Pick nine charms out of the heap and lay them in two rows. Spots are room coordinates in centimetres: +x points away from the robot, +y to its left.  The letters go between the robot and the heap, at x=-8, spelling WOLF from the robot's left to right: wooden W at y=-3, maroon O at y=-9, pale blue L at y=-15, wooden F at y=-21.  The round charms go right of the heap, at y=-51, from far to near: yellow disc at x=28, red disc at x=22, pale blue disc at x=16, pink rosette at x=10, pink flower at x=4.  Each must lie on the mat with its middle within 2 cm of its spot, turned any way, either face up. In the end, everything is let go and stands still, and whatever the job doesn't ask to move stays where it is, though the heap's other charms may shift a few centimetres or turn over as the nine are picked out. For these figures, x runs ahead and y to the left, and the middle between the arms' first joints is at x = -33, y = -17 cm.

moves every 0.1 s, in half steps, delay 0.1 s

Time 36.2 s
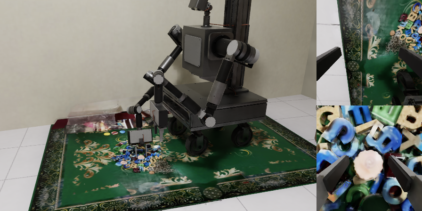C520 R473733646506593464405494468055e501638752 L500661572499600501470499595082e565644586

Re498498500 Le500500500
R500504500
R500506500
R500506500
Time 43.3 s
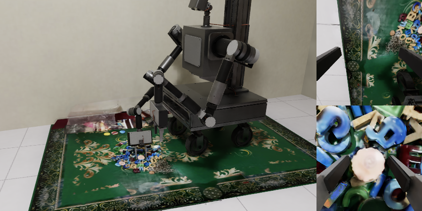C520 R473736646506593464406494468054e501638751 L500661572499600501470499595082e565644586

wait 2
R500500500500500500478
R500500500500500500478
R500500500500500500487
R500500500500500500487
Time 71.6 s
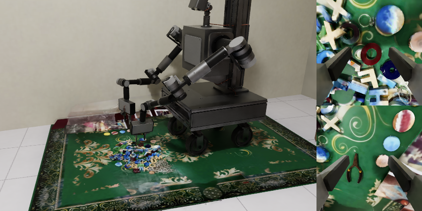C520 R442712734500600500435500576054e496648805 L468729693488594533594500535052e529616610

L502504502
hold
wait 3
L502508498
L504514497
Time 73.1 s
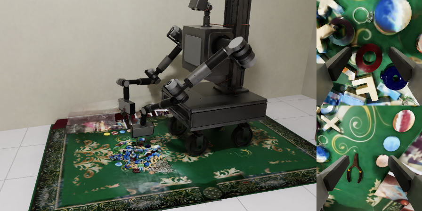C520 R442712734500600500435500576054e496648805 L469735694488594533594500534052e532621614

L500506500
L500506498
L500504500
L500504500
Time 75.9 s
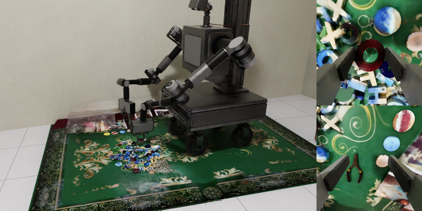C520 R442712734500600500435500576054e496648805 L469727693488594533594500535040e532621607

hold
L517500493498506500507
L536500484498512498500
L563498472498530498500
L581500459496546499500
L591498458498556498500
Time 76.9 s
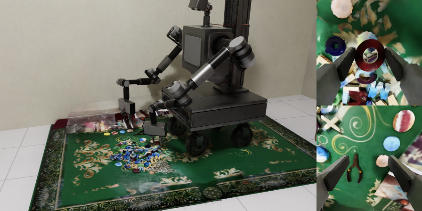C520 R442712734500600500435500576054e496648805 L501726680514594533595497468040e534617589

L594498453512564498500
L588510456512552498500
L581520461510542497500e512498472
L543528477506524497500e505504495
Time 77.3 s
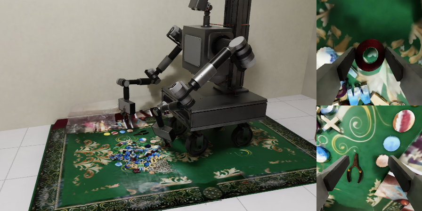C520 R442712734500600500435500576054e496648805 L520727671529591531571501430040e537616581

L513538490502510500500
L504532497
L502522500
L500512500500500500514
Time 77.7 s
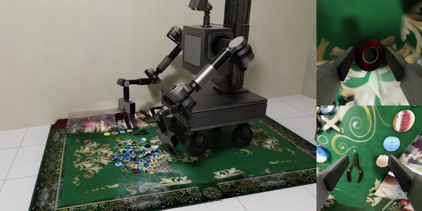C520 R442712734500600500435500576054e496648805 L524734668532590530565502424040e538618581

L500502502500500500511
hold
hold
hold
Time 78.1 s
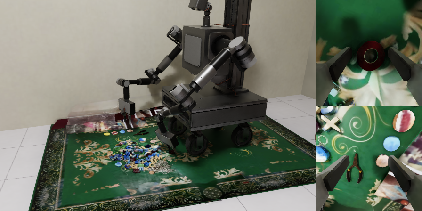C520 R442712734500600500435500576054e496648805 L524735669532590530565502424051e538619582

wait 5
L500482498
L500462500
L465456509492478499490
L430458517482456501490
L418472523480446503500
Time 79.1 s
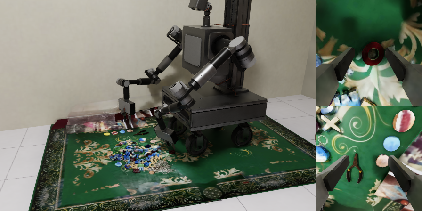C520 R442712734500600500435500576054e496648805 L520728670530591529574497433042e536616581

L415488525480438503500
L419494525482434503500
L423494524484434502500
L425494524486434504500
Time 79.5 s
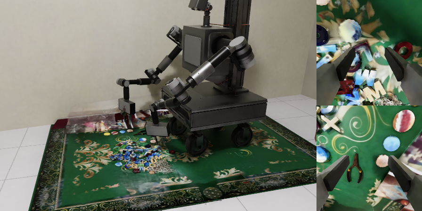C520 R442712734500600500435500576054e496648805 L502725675515596526597491477041e532613587

L425496524489434506500
L423496524491434505500
L421494526495432507500
L421500526499440506500
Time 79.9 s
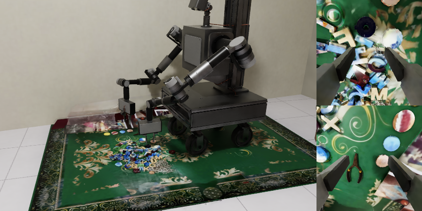C520 R442712734500600500435500576054e496648805 L484724679498598520595496530041e530614596

L419506525499448506500
L450518520501466504500
L481530509500486502500
L497528505
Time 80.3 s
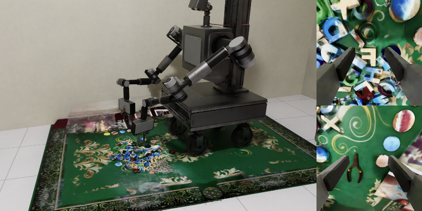C520 R442712734500600500435500576054e496648805 L470726683488598518581499559041e530617606

L500524498
L500512500
hold
hold
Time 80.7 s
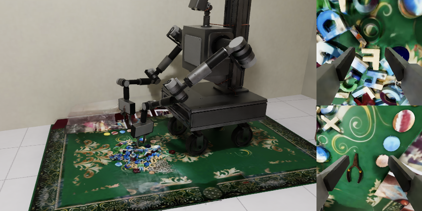C520 R442712734500600500435500576054e496648805 L470730683487598517580500561041e531619609

hold
L502508502500502500500
L504516501500504500500
L504518499
L502518500
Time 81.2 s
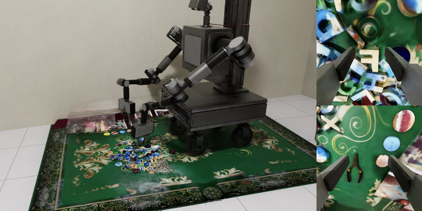C520 R442712734500600500435500576054e496648805 L470732683488598517581500559041e531620610

L500512500
L502506500
L500506500
L500506500e511514506
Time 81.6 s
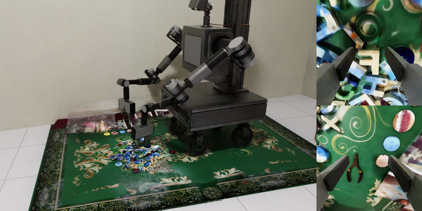C520 R442712734500600500435500576054e496648805 L470735683488598517581500559041e532621611

L500506500e511514504
L503506504
L502506500
L500506500
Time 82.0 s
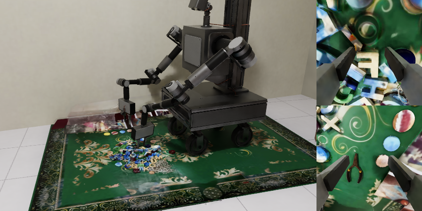C520 R442712734500600500435500576054e496648805 L470735684488598518581500559041e533622613

L500500500
L500500500
hold
hold
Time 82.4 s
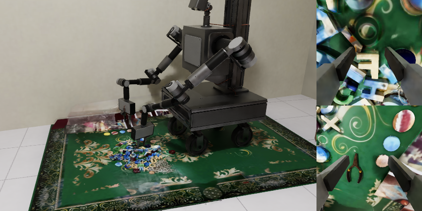C520 R442712734500600500435500576054e496648805 L470735684487598518581500559041e534622613

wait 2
L504502501500500500508
L507500503500500500508
L509500505500500500510
L509502505500500500508
L507494503
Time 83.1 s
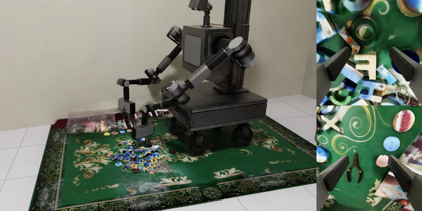C520 R442712734500600500435500576054e496648805 L471735685487597518581500558055e534623613

L502486500
L493492491500500500485
L488498486500500500485e504504499
L492500489e506506501
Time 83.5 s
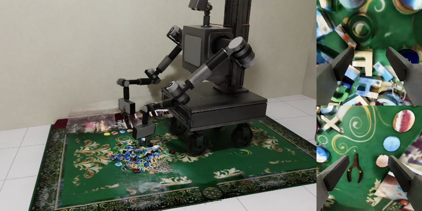C520 R442712734500600500435500576054e496648805 L471734685488598518581500558043e534623611

L496498499
hold
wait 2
L500504498
L499506496
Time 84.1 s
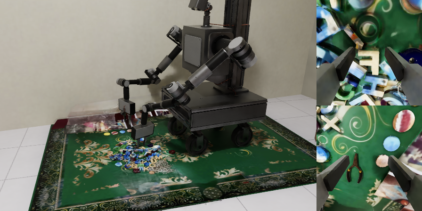C520 R442712734500600500435500576054e496648805 L470734683487598518581500559041e534623611

L500506498
L500506500
L500506500
L500506500
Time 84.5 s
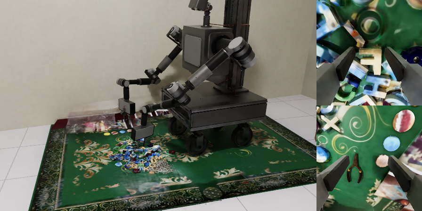C520 R442712734500600500435500576054e496648805 L470735683487598517581500559041e534623612

L502506500
L502506500
L500504500e507510507
Le507508507
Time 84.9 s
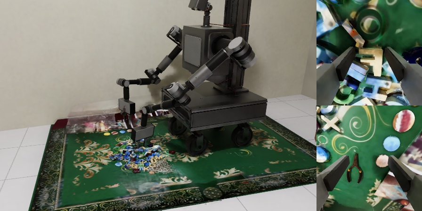C520 R442712734500600500435500576054e496648805 L470737682487598517581500559041e535624612

hold
hold
hold
L500500500500500500477
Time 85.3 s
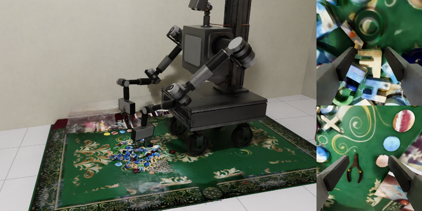C520 R442712734500600500435500576054e496648805 L470737683488598518581500559041e536625613

L500500500500500500477
L500500500500500500488
L500500500500500500488
L500500500500500500488
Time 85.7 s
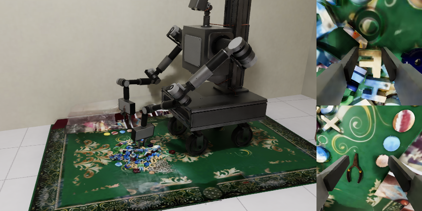C520 R442712734500600500435500576054e496648805 L470737683488598518581500559031e536625613

L500488500
L500476500
L500468500
L498460498
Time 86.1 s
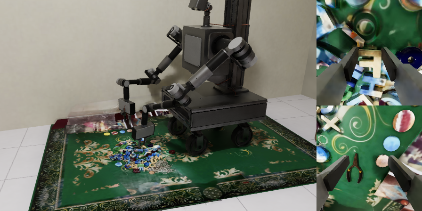C520 R442712734500600500435500576054e496648805 L471734684488598518581499558031e535624611

L498468498
L498478500
L498488500
hold
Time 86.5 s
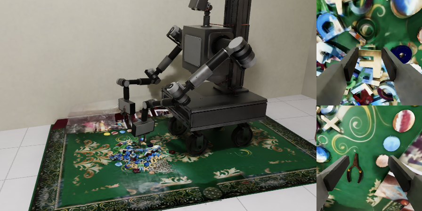C520 R442712734500600500435500576054e496648805 L471728684488598518581499558031e534622607

hold
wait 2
L519500505500512498507
L538498512500524498500
L555496518499546496500
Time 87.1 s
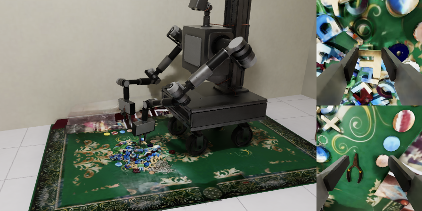C520 R442712734500600500435500576054e496648805 L473727684490598519585499553031e534622607

L568498520499564496500
L566496520504566497500
L562496519505568495500
L555498516508568497500
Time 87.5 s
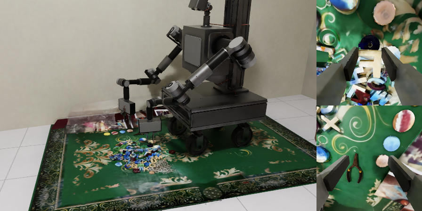C520 R442712734500600500435500576054e496648805 L488727689502597522600496508031e533621604

L555498518510566498500
L557496518512566498500
L555496516514566498500
L557496518518564499500
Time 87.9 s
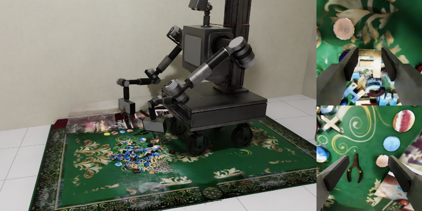C520 R442712734500600500435500576054e496648805 L500726692516595526590496457031e532620604

L560496519520564501500
L566506522520562501500
L568516522523560503500
L543528514516540500500
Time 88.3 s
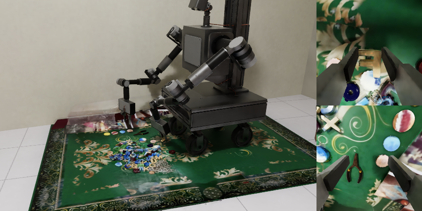C520 R442712734500600500435500576054e496648805 L513726696528591529558508419031e533620605

L515540504508520499500
L502534502502506500500
L502522502
L502510502500500500514
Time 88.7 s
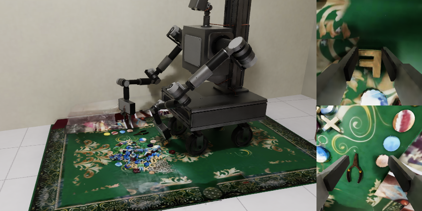C520 R442712734500600500435500576054e496648805 L517733697533590530546512412031e535624608

L502502502500500500511
hold
hold
hold
